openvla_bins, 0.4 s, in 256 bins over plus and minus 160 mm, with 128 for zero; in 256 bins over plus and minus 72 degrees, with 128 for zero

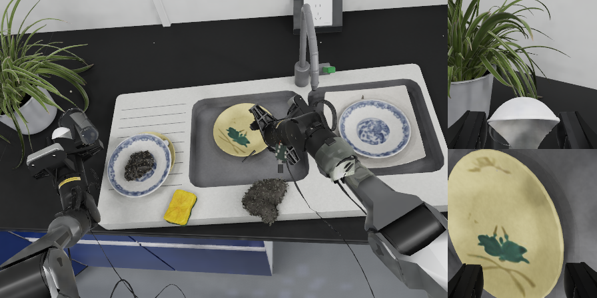R 97 -30 903, -27 3 96, 63 76 15, 49. L -372 -29 849, -38 -78 50, 91 -42 5, 42. Camera 855, -16 -48 -86

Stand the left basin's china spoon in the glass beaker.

129 129 129 128 128 127 129 129 127 128 128 128 128 51
